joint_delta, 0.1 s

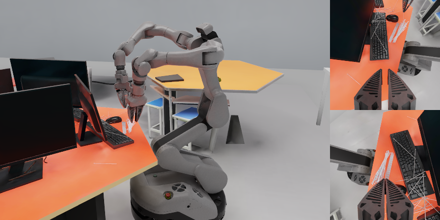R joints 46 -50 -131 -106 47 -26 49, 340 -132 124, -2 30 -95, 99 13 2, 0. L joints -38 74 110 -112 -37 49 -62, 349 259 178, 8 -29 -95, -95 -30 1, 20. Base. Camera 621 1833 814, -26 -90 -34, -96 27 0

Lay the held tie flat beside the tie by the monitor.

R468536555475569426440499 L497476496473497476493501 B500500500
